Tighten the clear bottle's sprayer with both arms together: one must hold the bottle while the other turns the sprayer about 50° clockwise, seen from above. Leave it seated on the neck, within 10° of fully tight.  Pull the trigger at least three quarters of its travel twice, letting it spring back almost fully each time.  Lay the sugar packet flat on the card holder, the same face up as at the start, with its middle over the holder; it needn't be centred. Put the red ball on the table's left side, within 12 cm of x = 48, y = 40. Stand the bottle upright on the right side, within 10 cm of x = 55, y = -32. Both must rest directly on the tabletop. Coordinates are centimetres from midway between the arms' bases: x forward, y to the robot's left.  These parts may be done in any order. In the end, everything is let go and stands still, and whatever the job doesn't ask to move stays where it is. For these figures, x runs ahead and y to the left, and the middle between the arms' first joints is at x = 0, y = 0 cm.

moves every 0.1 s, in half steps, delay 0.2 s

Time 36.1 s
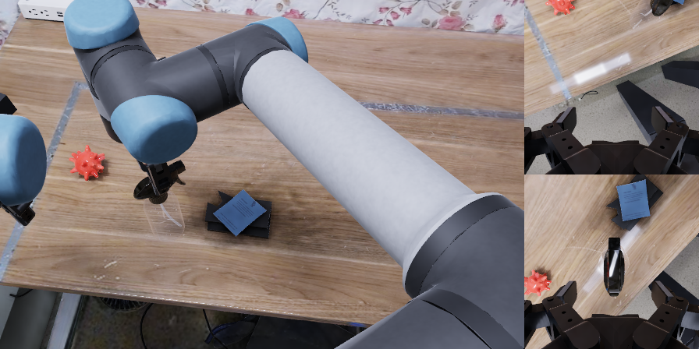C557 R457669360500600500554500416085 L416657337516599496584485448085

L561576551509544457500
L558578549512544454500
L556576545518544453500
L554576544522542453500
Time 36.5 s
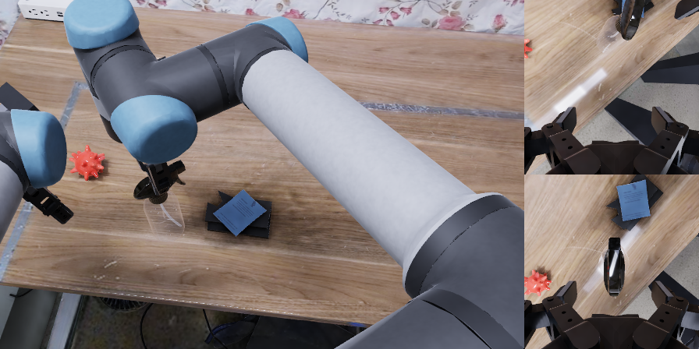C557 R456669360500600500554500416085 L428672347543590492557467424085

L551570540526538452500
L547566537530536452500
L540560531533532454500
L534556528535526457500
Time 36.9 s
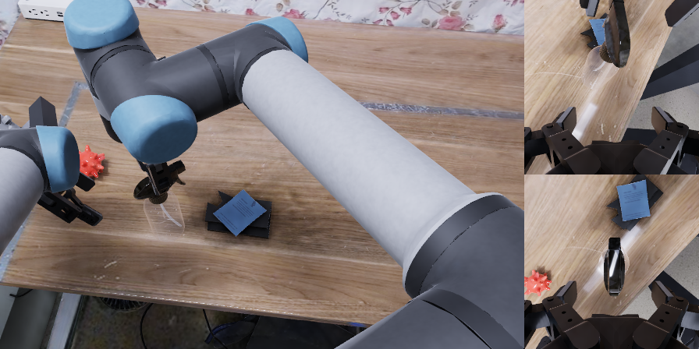C557 R456669360500600500554500416085 L437683353563577493530467410085

L527548525534520462500
L523542521534516466500
L518536518531514470500
L514530512529510474500
